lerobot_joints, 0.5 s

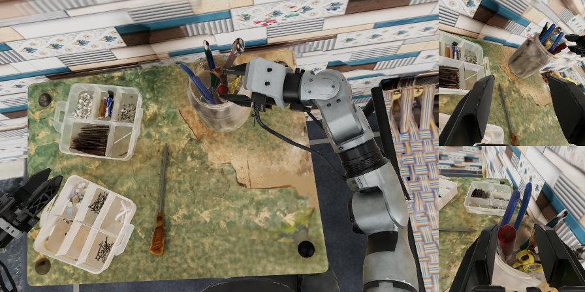R joints -78 -25 20 38 19 14 61, 410 26 217, 29 91 -30, 95 -25 16, 36. L joints -8 89 11 39 -83 43 -73, 278 339 212, 75 -62 -24, -37 -69 62, 51. Camera 148 -9 848, 24 9 -97, -7 -99 -11
{"right_j1.pos": -77.6, "right_j2.pos": -24.6, "right_j3.pos": 20.3, "right_j4.pos": 38.4, "right_j5.pos": 18.9, "right_j6.pos": 13.6, "right_j7.pos": 61.3, "right_grip.pos": 44, "left_j1.pos": -7.9, "left_j2.pos": 89.4, "left_j3.pos": 11.0, "left_j4.pos": 39.3, "left_j5.pos": -83.3, "left_j6.pos": 42.8, "left_j7.pos": -72.6, "left_grip.pos": 62}

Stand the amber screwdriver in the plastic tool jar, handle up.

{"right_j1.pos": -67.3, "right_j2.pos": -33.7, "right_j3.pos": 14.0, "right_j4.pos": 23.7, "right_j5.pos": 24.5, "right_j6.pos": 15.4, "right_j7.pos": 63.2, "right_grip.pos": 45, "left_j1.pos": 7.9, "left_j2.pos": 86.2, "left_j3.pos": 24.2, "left_j4.pos": 13.1, "left_j5.pos": -91.1, "left_j6.pos": 46.8, "left_j7.pos": -45.8, "left_grip.pos": 58}
